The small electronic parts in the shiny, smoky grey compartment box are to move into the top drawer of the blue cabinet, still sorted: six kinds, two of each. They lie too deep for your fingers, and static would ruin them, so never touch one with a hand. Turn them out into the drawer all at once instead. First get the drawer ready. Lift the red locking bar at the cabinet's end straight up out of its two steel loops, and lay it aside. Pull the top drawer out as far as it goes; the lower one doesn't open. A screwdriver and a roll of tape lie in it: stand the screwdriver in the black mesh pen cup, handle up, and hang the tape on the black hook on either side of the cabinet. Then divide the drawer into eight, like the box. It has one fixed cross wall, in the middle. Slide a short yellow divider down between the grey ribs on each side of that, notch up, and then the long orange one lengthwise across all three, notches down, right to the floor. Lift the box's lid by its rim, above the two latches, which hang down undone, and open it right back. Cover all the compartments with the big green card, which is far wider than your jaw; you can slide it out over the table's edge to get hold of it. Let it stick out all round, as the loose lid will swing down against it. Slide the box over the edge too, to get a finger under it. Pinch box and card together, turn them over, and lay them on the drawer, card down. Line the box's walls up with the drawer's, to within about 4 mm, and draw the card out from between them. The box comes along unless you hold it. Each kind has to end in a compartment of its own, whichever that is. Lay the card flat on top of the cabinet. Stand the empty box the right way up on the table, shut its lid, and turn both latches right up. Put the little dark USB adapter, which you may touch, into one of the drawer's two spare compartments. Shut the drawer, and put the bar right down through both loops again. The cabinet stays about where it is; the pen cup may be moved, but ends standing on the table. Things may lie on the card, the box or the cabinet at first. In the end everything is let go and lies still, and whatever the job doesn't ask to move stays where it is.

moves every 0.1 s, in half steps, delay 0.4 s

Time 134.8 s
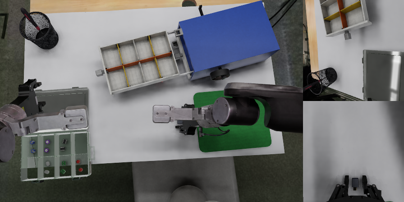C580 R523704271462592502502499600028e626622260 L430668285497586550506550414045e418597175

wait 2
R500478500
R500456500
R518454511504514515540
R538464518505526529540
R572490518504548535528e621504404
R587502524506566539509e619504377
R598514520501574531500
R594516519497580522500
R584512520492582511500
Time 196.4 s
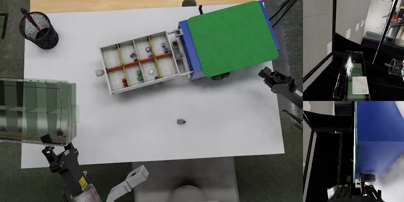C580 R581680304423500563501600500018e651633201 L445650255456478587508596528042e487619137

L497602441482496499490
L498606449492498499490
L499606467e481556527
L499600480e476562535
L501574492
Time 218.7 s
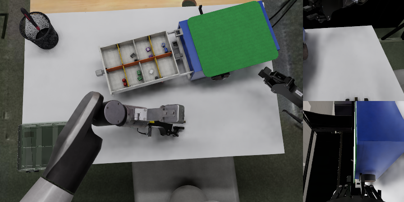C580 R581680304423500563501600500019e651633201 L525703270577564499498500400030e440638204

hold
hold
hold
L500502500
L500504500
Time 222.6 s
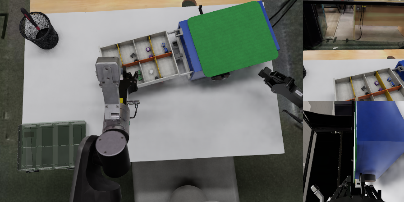C580 R581680304423500563501600500019e651633201 L479671304493558581600499510012e469647174

L493510519e476500521
L496500510
hold
hold
hold
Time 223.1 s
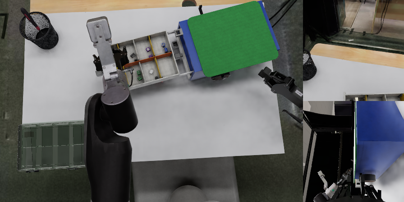C580 R581680304423500563501600500019e651633201 L472676319479564574596501527012e479654194

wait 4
L500510500
L500520500
L498530500
L498532500e475496494
L498530498e473496494
L496526497
L498516498
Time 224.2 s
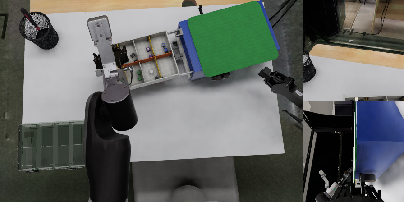C580 R581680304423500563501600500019e651633201 L472678320479563575596500526012e477653195

L500506498
hold
hold
L498502498502500500514
L498502498502500500509
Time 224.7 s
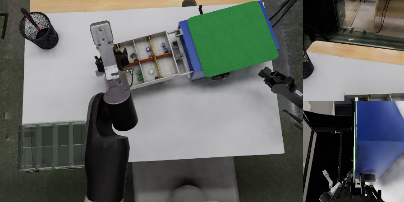C580 R581680304423500563501600500019e651633201 L472684320479564574596501526012e474653194

L498502498500500500507
hold
hold
hold
hold
hold
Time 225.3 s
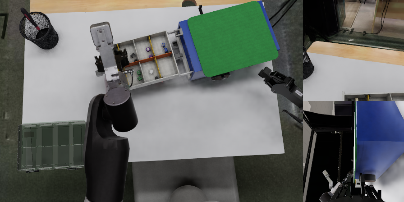C580 R581680304423500563501600500019e651633201 L472684320479563575596501526021e473653194

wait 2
L500476500
L500450500
L495438495494520501507
L488442488486540502507
L466460482485554506500
L465480480485564506500e296400510
L453496476487560508500e298362506
L453502478491558509500
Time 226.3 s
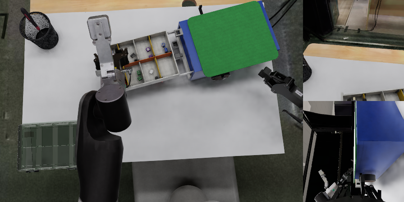C580 R581680304423500563501600500019e651633201 L472675318492569572599501510027e463648196

L459508477493558507500
L459510477495556503500
L461514476498558500500
L463516478502560498500
L463520478505560493500
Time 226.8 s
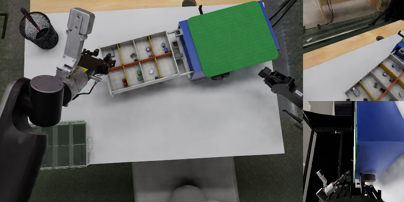C580 R581680304423500563501600500019e651633201 L468672313528574561591499458027e428626198

L465524478508560489500
L472534485510550489500
L481538491510540487500
L490540496506526491500
L493538503503512494500
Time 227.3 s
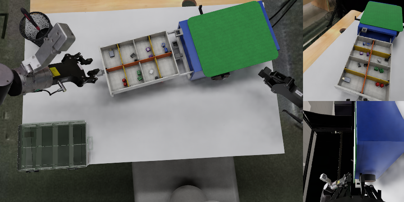C580 R581680304423500563501600500019e651633201 L461676305561571535552498415027e419611205

L500520502503506496500e507502519
L502508500e499492508
hold
hold
hold
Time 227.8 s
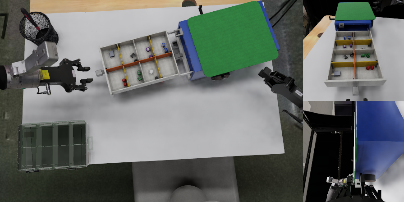C580 R581680304423500563501600500019e651633201 L458685302575563520526500403027e424618215

hold
L515506506
L533512511
L547512512
L547508512
L547504512e500494512
L547502510e498490512
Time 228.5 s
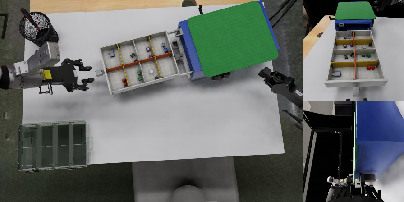C580 R581680304423500563501600500019e651633201 L460686303574564521527501404027e425618217

L551500510
L563498514
L578498519
L584498520
L586498520
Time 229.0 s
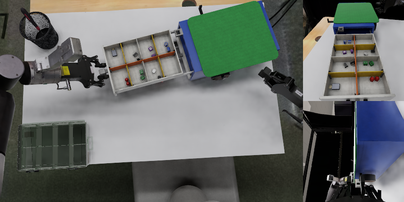C580 R581680304423500563501600500019e651633201 L471688307574564521527500404027e426619219

L584498520
L586496520
L586496520
L586496520
L586496520
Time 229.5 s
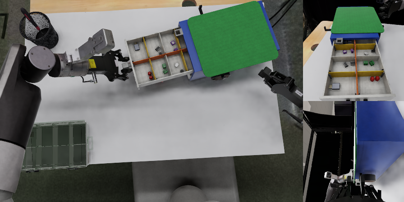C580 R581680304423500563501600500019e651633201 L487688311574564521527500404027e430622223

L586496520
L584496520
L572496516
L561496512
L547496510
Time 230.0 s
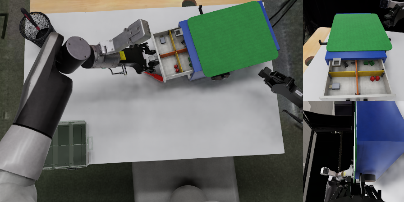C580 R581680304423500563501600500019e651633201 L509688317574564521527501404027e438626230

L538496506
L530496505
L526496504
L518496501
L510496500
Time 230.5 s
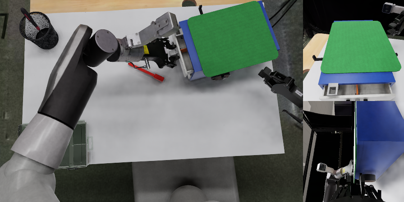C580 R581680304423500563501600500019e651633201 L520688321574564521527501404027e444629235

L508498499
L508498499
L508498499
L506498499
L506498499
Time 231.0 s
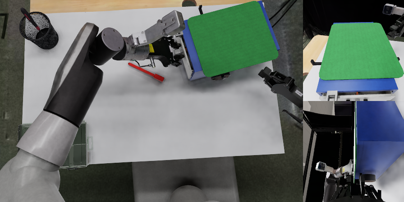C580 R581680304423500563501600500019e651633201 L524688321574564521526501404027e445629236

L506498499
L504498499
L504498499
L504498499
L504498499
L504498499
L504498499
L504498499
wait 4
L485482495
L469464491
L464442494500500502506
L472430496499502504506
L475408490504522515500
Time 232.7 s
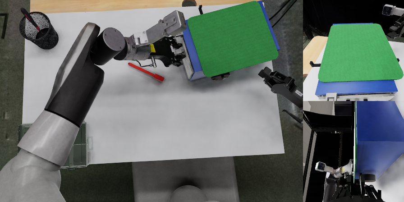C580 R581680304423500563501600500019e651633201 L524686320575563520525500403027e444628236

L471398481506538527500
L467424480511548544500
L464458474511556556500
L468500471512552563500
L470530475516544567500
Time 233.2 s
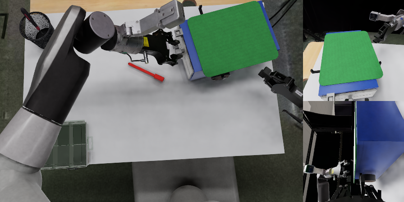C580 R581680304423500563501600500019e651633201 L519666315570571508509502400033e439619239

L470578473514534565500
L473606477515526561500
L485612477506516539500e542498531
L496598485501508518500e535504522
L486568502502500511500
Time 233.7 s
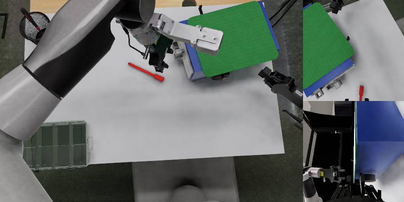C580 R581680304423500563501600500019e651633201 L511668308526596495466505406033e441601253

L492550501
L493526503
L494510501e503492505
L493502503e501488504
L493500507
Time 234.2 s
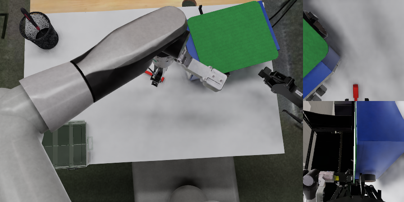C580 R581680304423500563501600500019e651633201 L509692304501600499455500411033e449601259

L495500503
L495500503
L493500503
L493500503
L493502503
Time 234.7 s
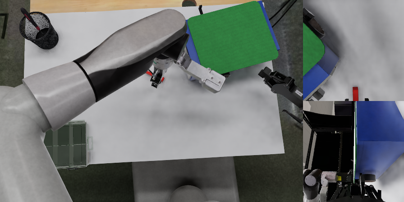C580 R581680304423500563501600500019e651633201 L509693304501600499455499411033e450601259

L493502505
L493502505
L493500503
L495500503
L495500503
L493502503
L493502503
L493500503
L493500503
L493502503
L493502503
L493500503
L493500503
L493502503
L493502503
L493502503
L491518505502498502500
L491536507
L492546501502498502500
L494546501e515506506
L494536499e515498508
L493520505
L495510505
L498504502
hold
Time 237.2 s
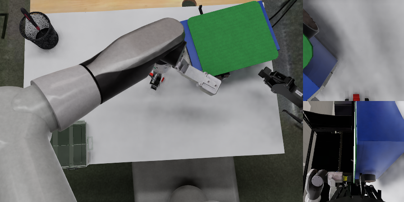C580 R581680304423500563501600500019e651633201 L508702304500600500456500410033e452603260

hold
L498502502500498502467
L498502502500498502467
L498502500500500502480
L496500499500500500487
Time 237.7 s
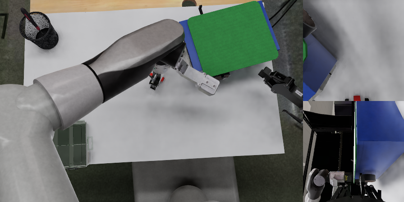C580 R581680304423500563501600500019e651633201 L508704305500600500456500410033e453603260

L496500499500500500487
L496502499500500500487
hold
hold
hold
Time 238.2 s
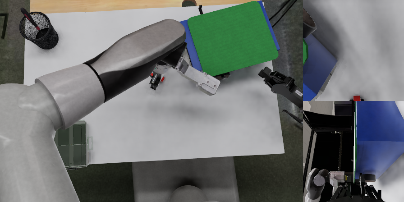C580 R581680304423500563501600500019e651633201 L508704305499600500456500410013e453602260

hold
L498476502
L498450502
L500406510503496494490
L502378512504494490490
L506362527510486475490
L511358534512480461490e430448458
L507376542512474449490e424472445
L512392549513472441490
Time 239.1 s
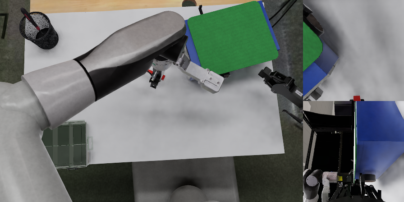C580 R581680304423500563501600500019e651633201 L508688304502600500458500409013e447597258

L509422544506470436490
L509440544503472434490
L507458544500472435490
L507466544498474435490
L507478542492478434490
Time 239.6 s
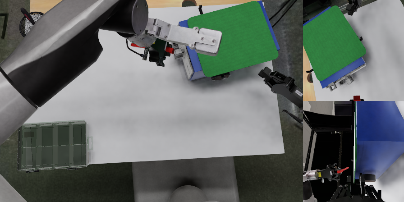C580 R581680304423500563501600500019e651633201 L514658314548587513485523404013e432592247

L507486544490482434490e517574484
L510494538491486440490e531578495
L513500532491490442490
L511504530492494450490
L510508528493496458490
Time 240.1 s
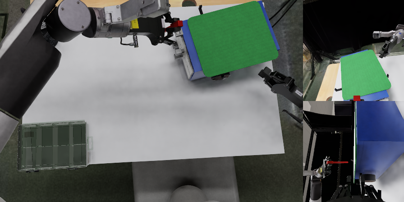C580 R581680304423500563501600500019e651633201 L518648324584549524516521403013e428602239

L509510522493496468490
L506512515494498477490
L503506509498500488490
L501502506
hold
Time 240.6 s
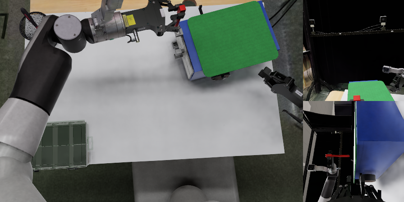C580 R581680304423500563501600500019e651633201 L521647332596506529528502404013e438618240

hold
hold
hold
hold
hold
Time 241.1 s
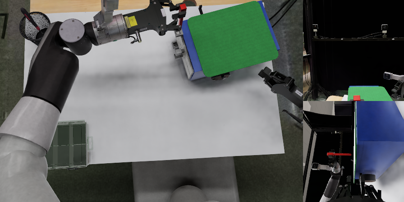C580 R581680304423500563501600500019e651633201 L521648333596501528528499404013e442621242

L501506496500500502490
L503514492499500506490
L501520494
L501522496500498502490
L500524498
L501522496
L500520498500498502490
L502522498
L503524496
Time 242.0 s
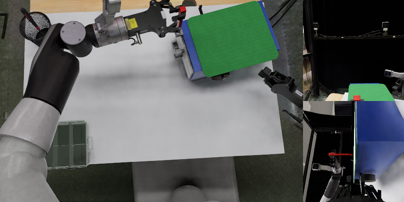C580 R581680304423500563501600500019e651633201 L522651333596503529529500404013e442622241

L501522496498498502490
L500522498
L500522498
L501524496500498500490
L501522496
